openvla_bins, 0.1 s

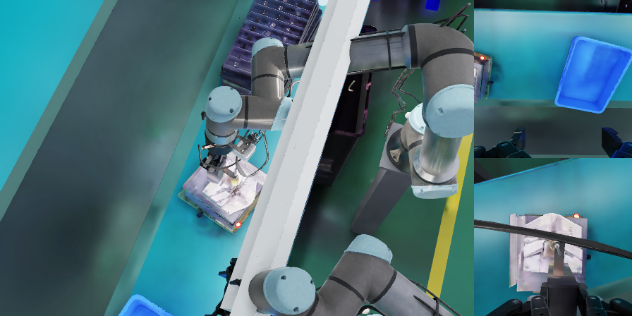R -49 9 1548, -7 42 91, -57 73 -38, 36. L -44 288 1229, -44 24 86, -30 87 -40, 88. Camera 1660, 0 -40 -92

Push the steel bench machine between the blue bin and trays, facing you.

128 128 128 128 128 128 1 128 128 128 128 128 128 255
